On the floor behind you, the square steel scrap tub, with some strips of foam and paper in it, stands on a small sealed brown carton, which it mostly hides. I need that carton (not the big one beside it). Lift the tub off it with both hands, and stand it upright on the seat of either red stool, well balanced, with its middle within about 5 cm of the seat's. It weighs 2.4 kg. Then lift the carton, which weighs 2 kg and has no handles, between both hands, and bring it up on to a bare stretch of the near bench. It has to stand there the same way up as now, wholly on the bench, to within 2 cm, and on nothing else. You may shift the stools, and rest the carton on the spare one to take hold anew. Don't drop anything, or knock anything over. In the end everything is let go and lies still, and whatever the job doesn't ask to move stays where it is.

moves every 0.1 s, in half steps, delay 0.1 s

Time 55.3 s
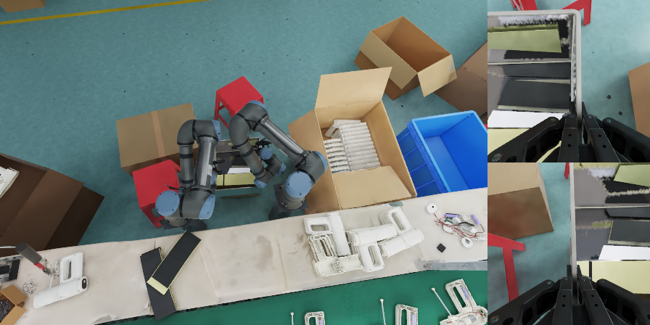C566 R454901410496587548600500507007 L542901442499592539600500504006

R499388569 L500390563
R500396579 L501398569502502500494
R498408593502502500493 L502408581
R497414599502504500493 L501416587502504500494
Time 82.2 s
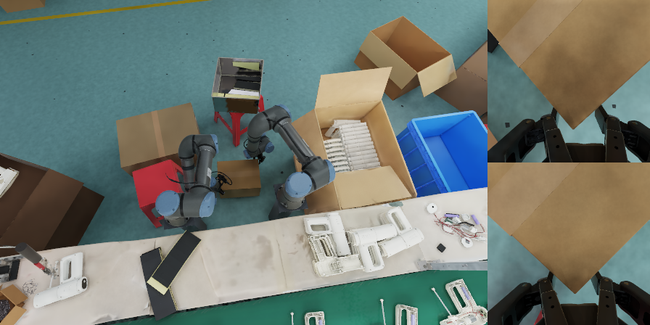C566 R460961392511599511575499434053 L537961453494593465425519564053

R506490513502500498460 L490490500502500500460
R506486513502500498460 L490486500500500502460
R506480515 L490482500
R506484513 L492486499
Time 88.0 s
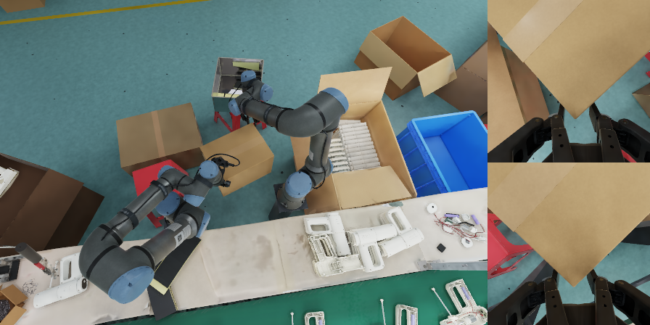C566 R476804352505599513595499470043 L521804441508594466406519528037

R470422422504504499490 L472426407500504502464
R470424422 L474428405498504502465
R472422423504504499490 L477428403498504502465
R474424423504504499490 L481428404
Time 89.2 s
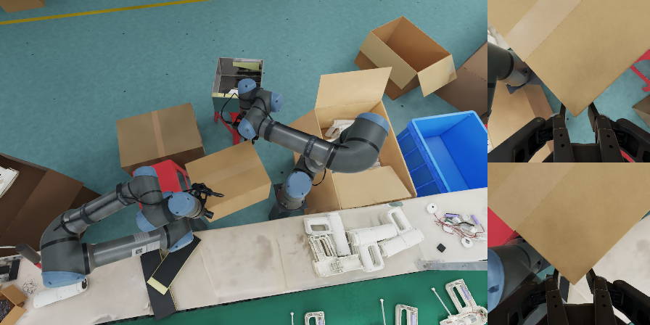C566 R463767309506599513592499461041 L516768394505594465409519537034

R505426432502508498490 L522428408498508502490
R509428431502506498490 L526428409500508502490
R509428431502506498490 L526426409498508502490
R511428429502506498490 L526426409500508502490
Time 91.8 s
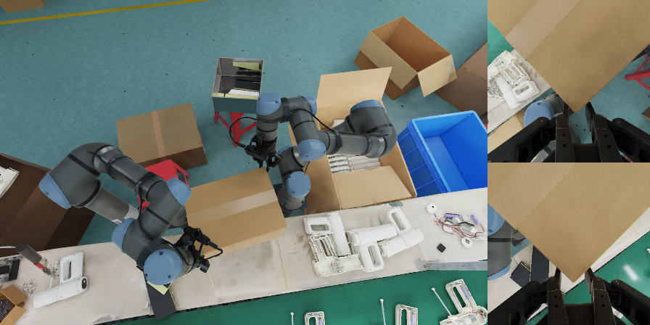C566 R468727261508599513588500452037 L530727342502594466413519546026

R505506483 L500506476498498502490
R506510475 L499510467
R506512475 L499510467
R506510475 L499508467
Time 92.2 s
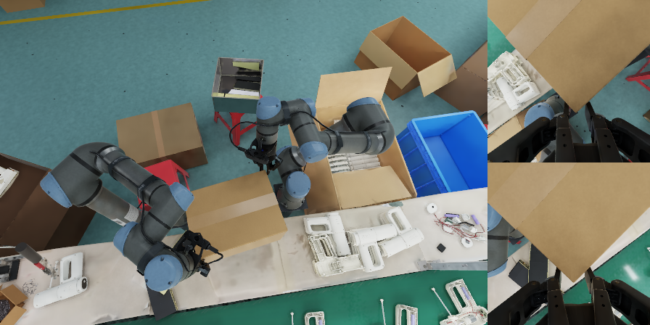C566 R468728258508599513588500452037 L530729339503594465413519546025

R506512475 L499508467
R506510475 L499508467
R508510475 L501508470
R506510475 L501510470
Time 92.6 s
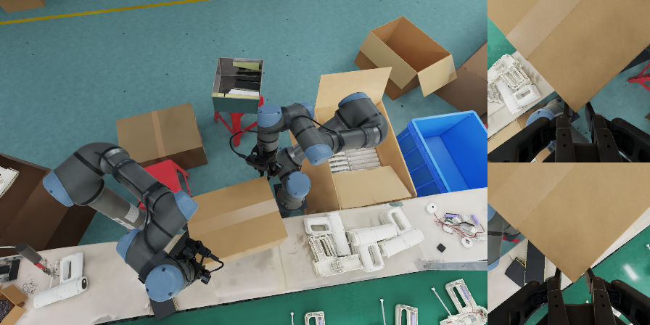C566 R468731252508599513588500452037 L531731334503594466413519546025

R506510477 L501510470
R506512475 L501512468
R506512477 L501510468497502504477
R506514477 L501510468497502504477
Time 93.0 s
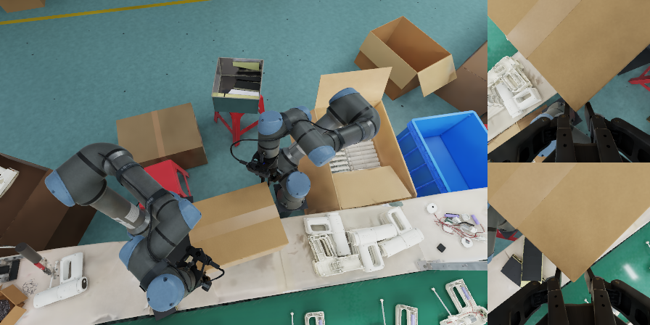C566 R469733247508599513588500452037 L531734329503594466413519546023

R506512477 L503510468497502504477
R506514477502502498490 L503510468
R505510479 L503510470
R505510481 L502510472
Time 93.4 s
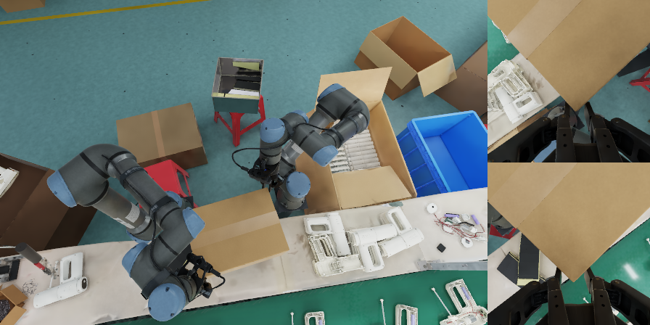C566 R469737242508599514587500451036 L532737324501594465413519547023

R505512481 L502510472
R505514481500502498490 L505512470498502502490
R505516481 L505512468
R505514481 L505512468
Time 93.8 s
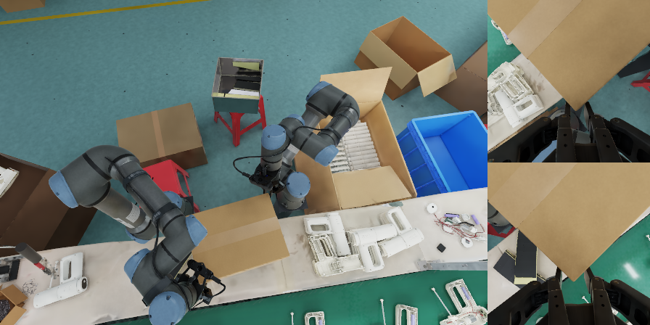C566 R469739238508599514587500450035 L534740319501594465414519547022

R505514479500502498490 L503512468498502502490
R503514480 L503512470
R505514483 L502510472
R504514484500502498490 L504510472498504502490
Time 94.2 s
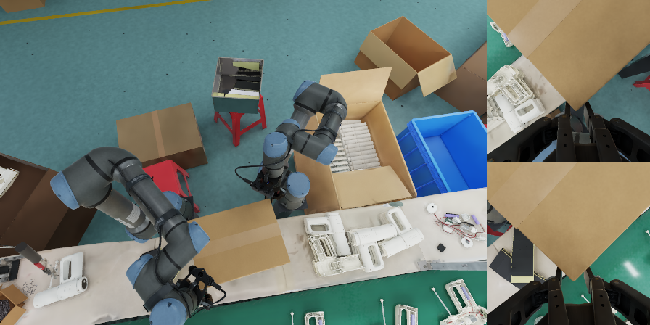C566 R470742234508599513586500449035 L535742314501594465414519548022

R505516483 L506512473
R503516482502504498490 L507514471
R503516482 L505514470498502502490
R504516484 L505514470498504502481
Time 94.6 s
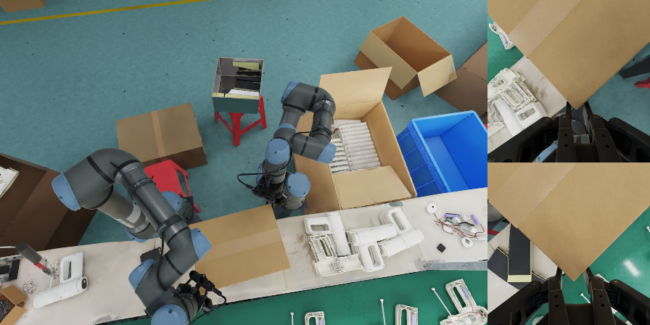C566 R470746230508599513585500448034 L536746310501594466415519549019

R506514485500502498490 L505512470498504502481
R506516485 L505512470498504502481
R504514486500504498490 L504510472
R506516487 L504512472497504504490
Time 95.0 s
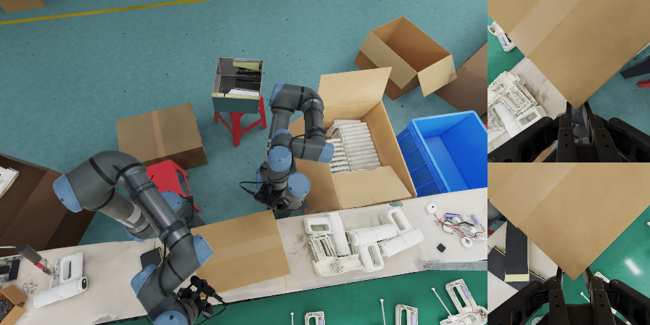C566 R470749227508599513584500446033 L538749305500594466416519551019

R506518489500504498490 L504514474
R506518489 L506516473498504502490
R504518488502504498490 L506516475
R504518488 L507514471496504501490
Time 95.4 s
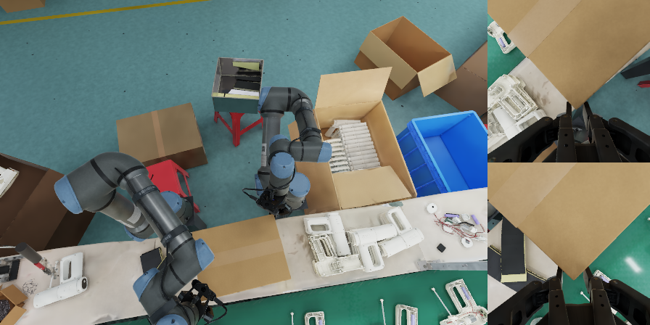C566 R470752224508599512583500445033 L540753301499594466417518553018

R506518489502504498490 L506514473496504501490
R506518489 L506514473498506502490
R506516489500504498490 L504514474
R505520491 L506516477
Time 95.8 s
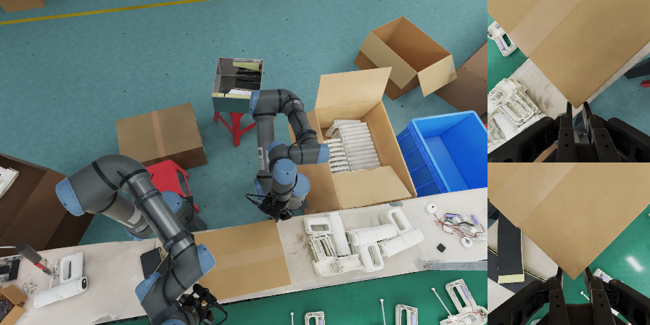C566 R470756221509599513582500443032 L542756297499594466418518554017

R507522495500504498490 L505520479496504501490
R507524495 L507520479496504501490
R507524495500504498490 L505520479496506501490
R507524495 L505520479
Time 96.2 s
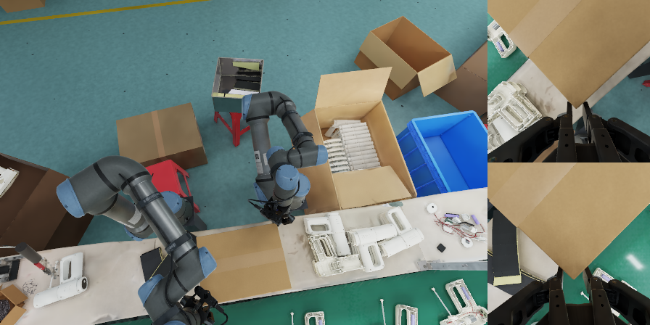C566 R470760219509599512581500441032 L544761293498594466419518556017

R507524495500504498490 L507520479498506502490
R507522495 L507520479
R507520495502504498490 L505518481
R504518499 L500518488
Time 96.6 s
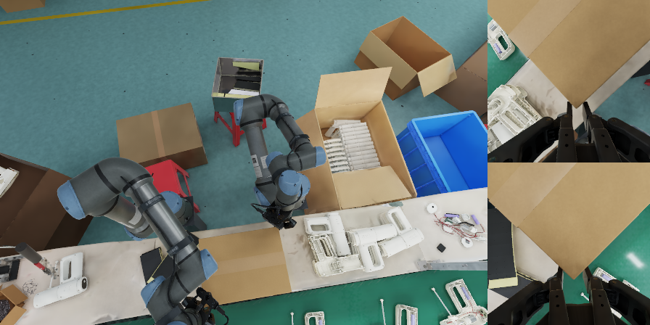C566 R471765217509599512580500440032 L546766290497594466420518558017

R504518503 L497514491
R503516505 L497512495
R506512503 L497510495
R506508503 L497506495
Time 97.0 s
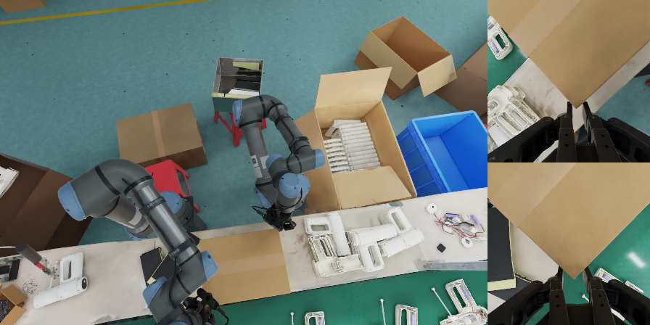C566 R471769217509599512579500439031 L546769290496594466420518558017

R506506503 L497504495
R502504502500500498540 L498500498498502502540
R500502500500500498540 L500500502498502502540
R498496500502500498540 L501496504498502502540
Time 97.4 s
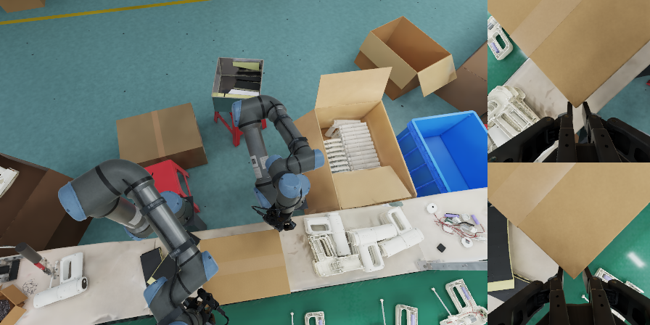C566 R471770217510599512579500439035 L546770289496594466421518558021

R495492495500500498540 L503494505498500500540
R496478497500500500536 L502478502500500500540
R498466500500500500524 L500464502500500500537
R500434500500500500512 L500434500500500500525
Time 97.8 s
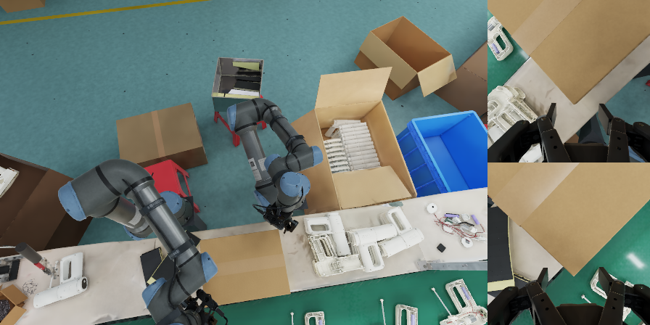C566 R470768217510599512579500439081 L546768290496594465421518558068

R500414500 L500418500500500500514
R500400500 L498404500
R498402502 L500404500
R500436502 L500438500
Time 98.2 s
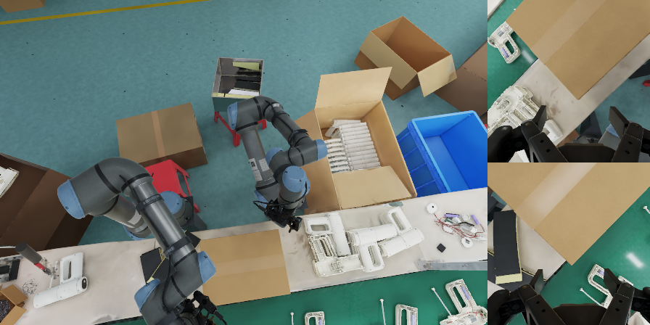C566 R470756216510599513579500439087 L546756290496594465421518558087

R500470500 L500472500
hold
hold
hold
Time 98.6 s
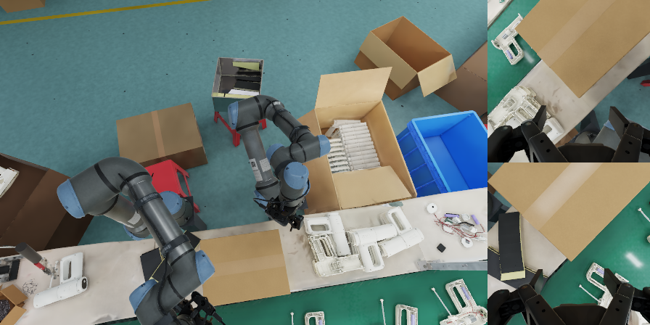C566 R470748216510599512579500439087 L546748290496594466421518558087

hold
hold
hold
hold
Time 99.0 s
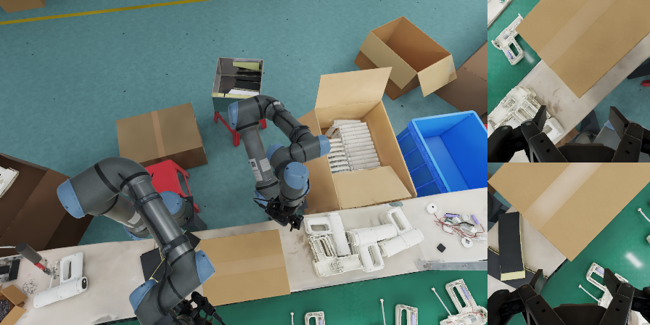C566 R470748216510599512579500439087 L546748290496594465421518558087

hold
hold
hold
hold
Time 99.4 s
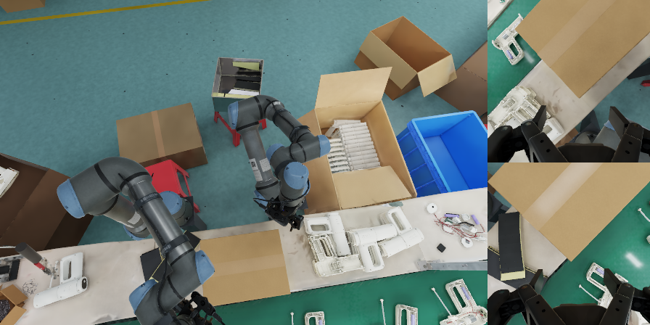C566 R470748216510599512579500439087 L546748290496594465421518558087

hold
hold
hold
hold
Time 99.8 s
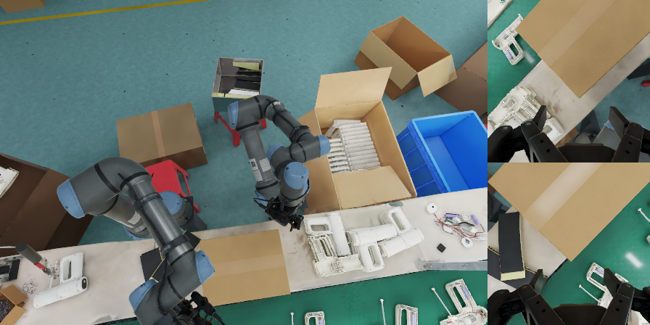C566 R470748216510599512579500439087 L546748290496594465421518558087

done
